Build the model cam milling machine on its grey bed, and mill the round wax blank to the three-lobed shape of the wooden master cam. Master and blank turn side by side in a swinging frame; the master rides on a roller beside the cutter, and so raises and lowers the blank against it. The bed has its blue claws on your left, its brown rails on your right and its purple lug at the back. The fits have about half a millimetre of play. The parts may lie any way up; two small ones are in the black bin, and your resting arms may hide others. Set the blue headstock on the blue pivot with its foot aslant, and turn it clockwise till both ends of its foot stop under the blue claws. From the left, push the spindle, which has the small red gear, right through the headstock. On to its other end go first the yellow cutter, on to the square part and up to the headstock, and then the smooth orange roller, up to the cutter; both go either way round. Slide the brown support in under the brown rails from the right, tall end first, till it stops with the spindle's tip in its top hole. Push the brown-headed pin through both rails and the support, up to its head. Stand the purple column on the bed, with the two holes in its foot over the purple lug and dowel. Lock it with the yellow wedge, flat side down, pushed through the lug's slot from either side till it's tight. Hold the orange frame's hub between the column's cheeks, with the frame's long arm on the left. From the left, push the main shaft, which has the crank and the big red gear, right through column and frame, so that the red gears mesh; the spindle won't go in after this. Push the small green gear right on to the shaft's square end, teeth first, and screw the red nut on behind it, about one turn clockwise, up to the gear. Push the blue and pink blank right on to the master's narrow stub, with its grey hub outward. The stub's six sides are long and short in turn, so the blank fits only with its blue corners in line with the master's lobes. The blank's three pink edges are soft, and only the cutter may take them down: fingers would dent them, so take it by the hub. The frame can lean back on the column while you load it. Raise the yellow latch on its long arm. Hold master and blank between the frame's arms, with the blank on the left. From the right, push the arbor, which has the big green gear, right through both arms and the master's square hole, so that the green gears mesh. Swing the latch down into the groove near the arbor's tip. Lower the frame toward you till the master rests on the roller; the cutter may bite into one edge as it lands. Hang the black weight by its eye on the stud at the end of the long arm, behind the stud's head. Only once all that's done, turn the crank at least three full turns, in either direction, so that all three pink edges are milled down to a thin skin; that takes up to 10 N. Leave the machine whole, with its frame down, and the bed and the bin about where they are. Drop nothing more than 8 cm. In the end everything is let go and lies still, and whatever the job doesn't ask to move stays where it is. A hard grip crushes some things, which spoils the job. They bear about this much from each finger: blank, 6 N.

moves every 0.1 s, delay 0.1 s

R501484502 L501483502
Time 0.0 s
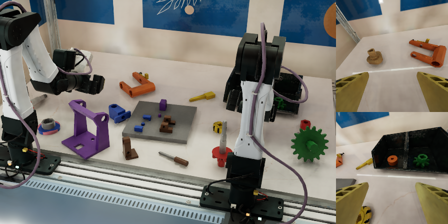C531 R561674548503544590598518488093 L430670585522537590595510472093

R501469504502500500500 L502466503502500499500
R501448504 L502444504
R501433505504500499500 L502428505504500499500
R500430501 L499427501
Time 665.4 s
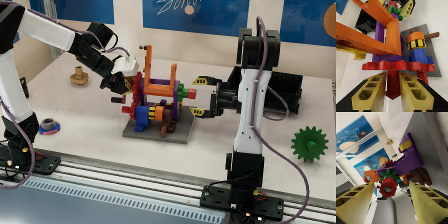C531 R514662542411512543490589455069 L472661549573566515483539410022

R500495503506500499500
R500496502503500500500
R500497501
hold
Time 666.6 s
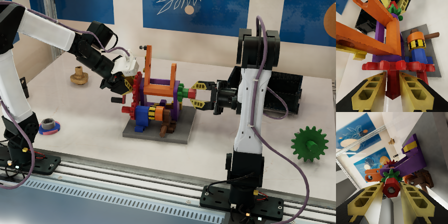C531 R514661543411510544490591459031 L472661549573566515484539409022

R498499499501499500470
R498499499501499500470
R498499499
R498499499
R498499499
R498499499
R498499499493499501490
R498499499486499503490
R498499499478499505490
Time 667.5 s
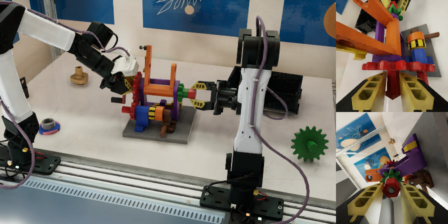C531 R514661543410510543490590457031 L472661549573566515484539409022

R498499499473499506490
R498499499470499506490
R498499498469499506490
R498499498468500506490
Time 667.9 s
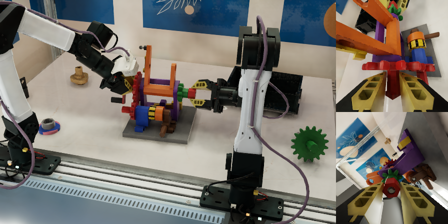C531 R514661543409514539487579441031 L472661549573566515484539409022

R498499498468501505490
R498499499468501505490
R498499499467501505490
R498499499468501505490
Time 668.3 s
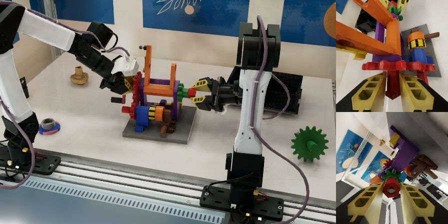C531 R514661543408518533482557420031 L472661549573566515484539409022

R498499498468500505490
R498498498468500505490
R498498498468499506490
R498498498469499506490
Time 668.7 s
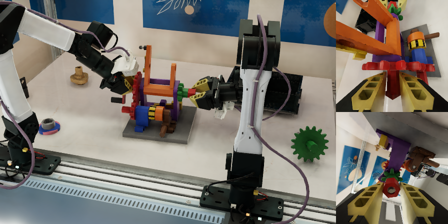C531 R514661543407522529480535408031 L472661549573566515484539409022

R498498498469499506490
R500500500500500500490
R500500500500500500490
R501500500
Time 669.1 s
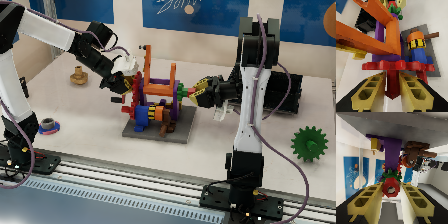C531 R514662542406523524480519404031 L472661549573566515484539409022

R502499500
R502498499
R503498498
R503498498
R502499499
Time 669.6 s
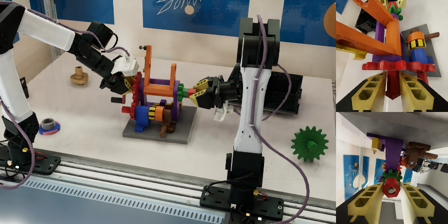C531 R514662542406523524480520404031 L472661549573566515484539409022

R501499500499500500490
R500500500
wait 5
R500500500496500501490
R500500500493500501490
R500500500490500502490
R500500500487500503490
R500500499485500503490
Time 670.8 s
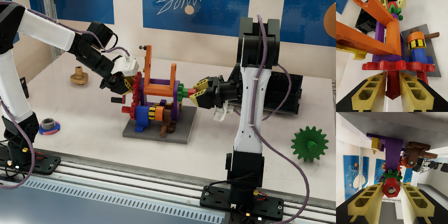C531 R514662542406523524480518404031 L472661549573566515484539409022

R499500499483500504490
R499500499482500504490
R500500500500500500490
R500500500500500500490
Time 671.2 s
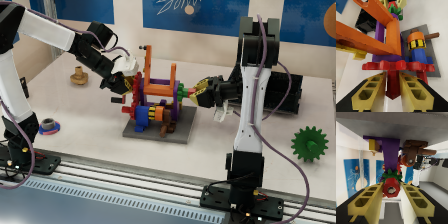C531 R514662542405524521480510402031 L472661549573567515484538409022

R501500499
R501499499
R502499498
R502499497
R503498497
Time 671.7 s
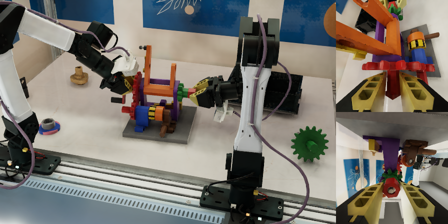C531 R514662542405523521480510402031 L472661549573566515484539409022

R503498496
R503498496
R502498497
R501499499500500500490
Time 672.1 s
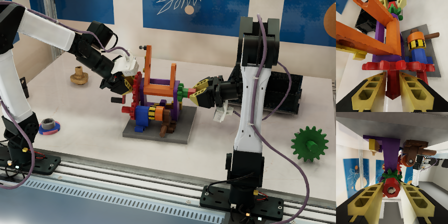C531 R514662542405523521481511403031 L472661549573566515484539409022

R500500500
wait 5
R500500500500500500532
R500500500500500500532
R500500500500500500526
R502501497496501501500
R503501497496501501500
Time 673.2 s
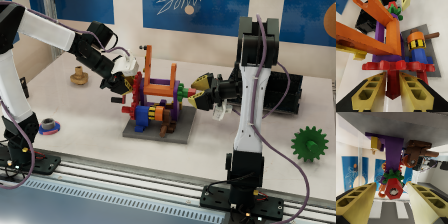C531 R513661543405523522482516403061 L472661549573566515484539409022

R502501497496501501500
R502501497496501501500
R501501496496501501500
R501501497496500501500
R501501497497500501500
hold
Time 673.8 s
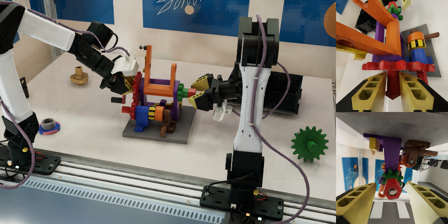C531 R513662542405523521482513403061 L472661549573566515484539409022

hold
R501499501
R501499502
R501499502
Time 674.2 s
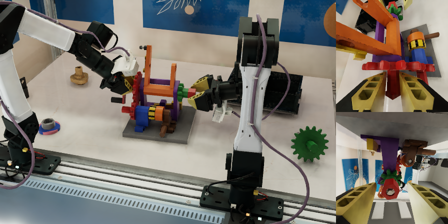C531 R513662542405523521482511402061 L472661549573566515484539409022

R501499502
R501499502
R501498502
R500498501
R500498501
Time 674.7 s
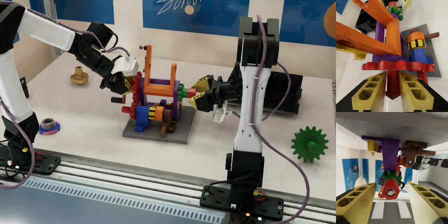C531 R513662542405523521481511402061 L472661549573566515484539409022

R500498501
R500498501
R500498501
hold
hold
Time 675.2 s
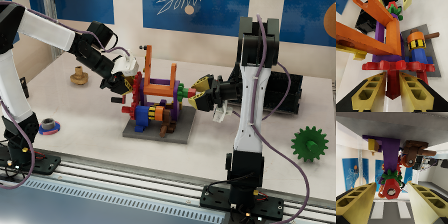C531 R513662542405523521482512402061 L472661549573566515484539409022

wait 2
L500500500500500500522
L500500500500500500522
L499501501500499500518
L500500503
L500500504
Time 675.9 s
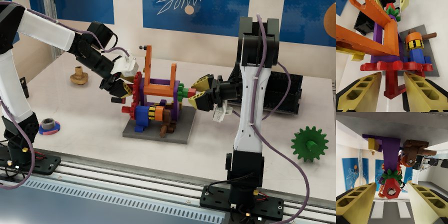C531 R513662542405523521482512402061 L472661548573566514482539410042

L500500504
L500500504
L500500504
L500500504
L500500504
R514498496498502499500 L497494503
R529497492496503498500 L495489502502499499500
R526498492496502498500 L495489502
R520497487503499495500 L492482502502499498500
R511494482509495491500 L490479503502499498500
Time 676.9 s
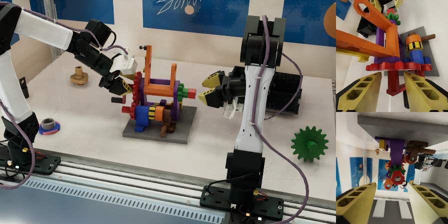C531 R522659543406523526477514404061 L472658548575564514481542411042

R509491483515494487500 L487473503500497498500
R511490485519494483500 L485472504498495499500
R508490485520493482500 L483484504491490502500
R507487486522493481500 L482498504485487505500
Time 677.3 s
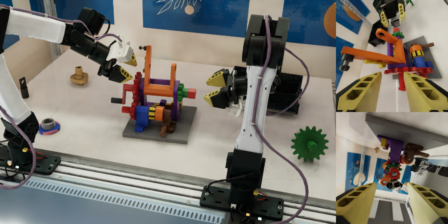C531 R525657541407527525482528406061 L474644547584553514481552417042

R506488487522493481500 L478519507478482511500
R507491487522493481500 L476531508474480515500
R506494487521493481500 L476535511473478516500
R506496486520492481500 L477538513472478517500
